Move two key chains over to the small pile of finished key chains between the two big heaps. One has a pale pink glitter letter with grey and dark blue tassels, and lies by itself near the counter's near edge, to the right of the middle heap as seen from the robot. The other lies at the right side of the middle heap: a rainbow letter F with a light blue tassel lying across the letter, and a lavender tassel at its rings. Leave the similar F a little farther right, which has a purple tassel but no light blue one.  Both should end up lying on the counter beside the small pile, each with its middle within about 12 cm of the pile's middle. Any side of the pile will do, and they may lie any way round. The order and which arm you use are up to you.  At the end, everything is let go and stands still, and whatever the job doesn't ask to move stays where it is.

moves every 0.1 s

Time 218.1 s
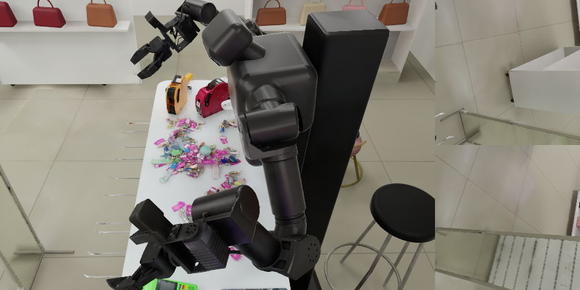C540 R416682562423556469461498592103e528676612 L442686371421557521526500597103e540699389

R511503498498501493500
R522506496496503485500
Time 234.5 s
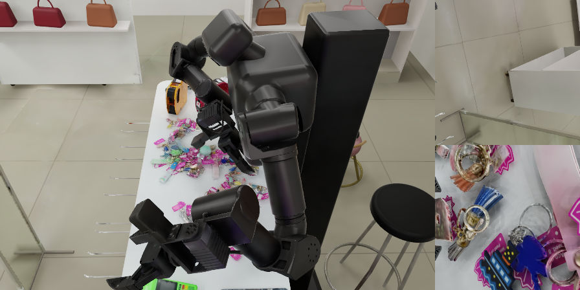C540 R530740500561578487521500598049e470680590 L442686371421557521526500597103e540699389

hold
hold
hold
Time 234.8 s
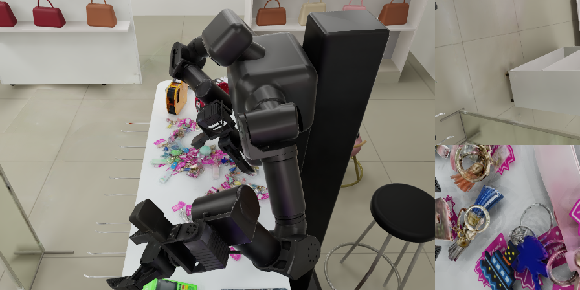C540 R530740500561578487521500598049e470680590 L442686371421557521526500597103e540699389

hold
R494493502
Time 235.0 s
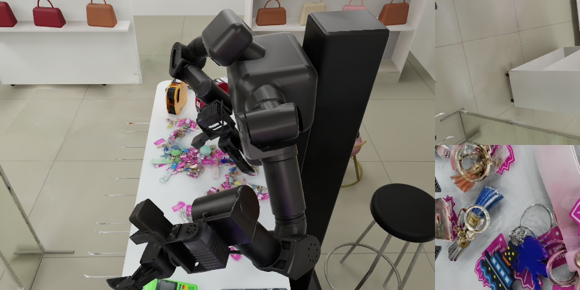C540 R530740500561578487521500598049e470680591 L442686371421557521526500597103e540699389

R489485503
R477477502500500502500
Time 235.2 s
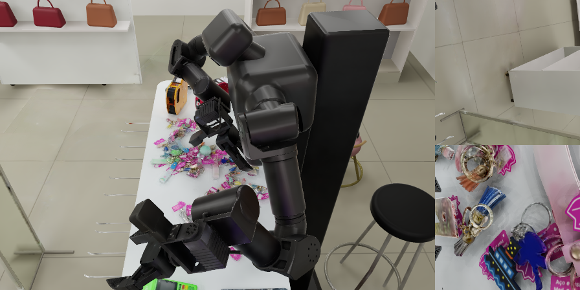C540 R528737501562578487521499598049e470678592 L442686371421557521526500597103e540699389

R470472502500500503505e499489509
R469477494500501507523e495498496
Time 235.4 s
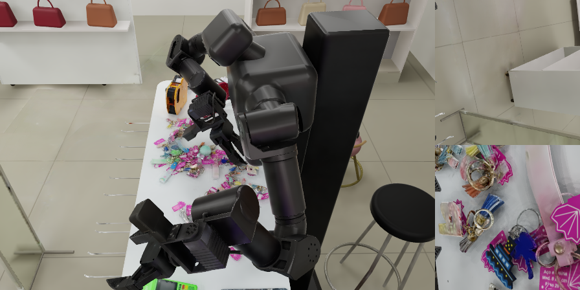C540 R521732501559580488521499598053e468677592 L442686371421557521526500597103e540699389

R476484487501501509522
R483487484501499509534
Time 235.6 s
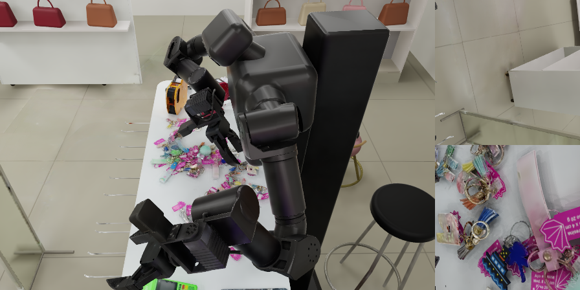C540 R517729499554583489522499598071e466678588 L442686371421557521526500597103e540699389

R483489483501499510524
R486491486501499509528
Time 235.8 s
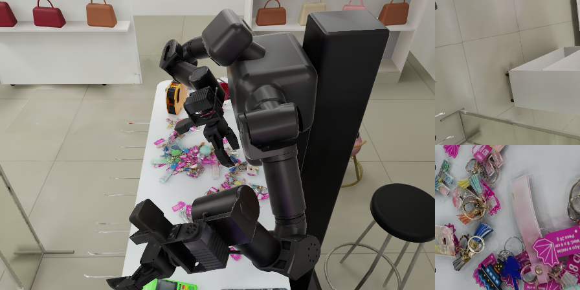C540 R513727495549587490522499598089e462678582 L442686371421557521526500597103e540699389

R490492489501499507518
R495496494500499504511
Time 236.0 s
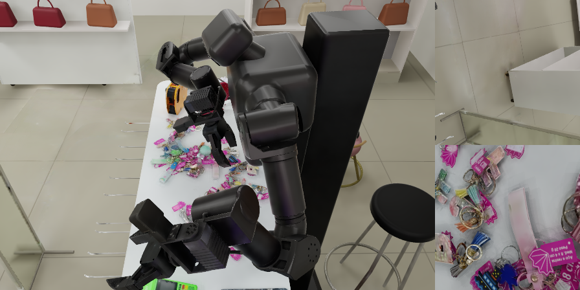C540 R512726494545589491521500598101e459678578 L442686371421557521526500597103e540699389

R499498498
hold
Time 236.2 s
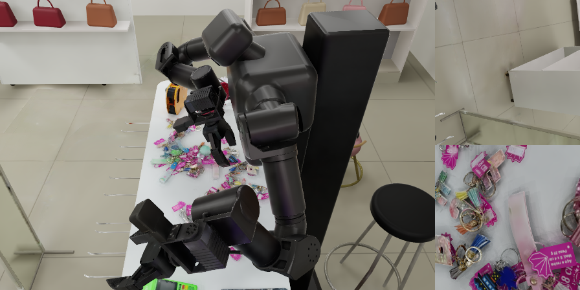C540 R512726493544589491521500598103e458677577 L442686371421557521526500597103e540699389

hold
hold
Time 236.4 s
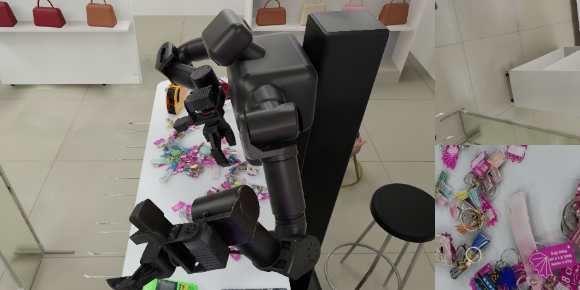C540 R512726493544589491521500598103e458677577 L442686371421557521526500597103e540699389

hold
hold
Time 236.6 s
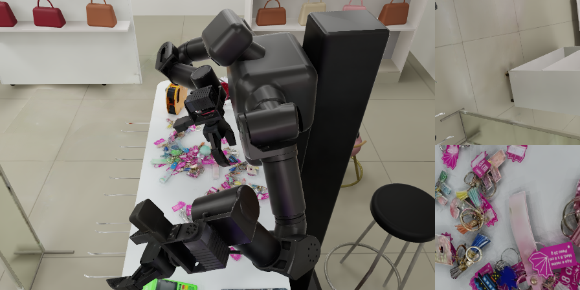C540 R512726493544589491521500598103e458677577 L442686371421557521526500597103e540699389

hold
hold
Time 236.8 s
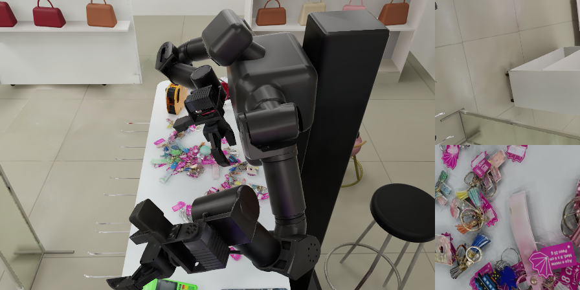C540 R512726493544589491521500598103e458677577 L442686371421557521526500597103e540699389

hold
hold
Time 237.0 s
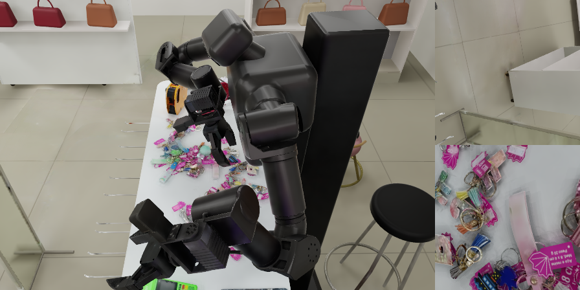C540 R512726493544589490521500598103e458677577 L442686371421557521526500597103e540699389

hold
hold
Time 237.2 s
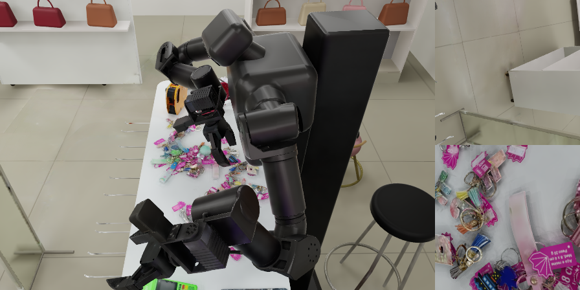C540 R512726493544589490521500598103e458677577 L442686371421557521526500597103e540699389

done
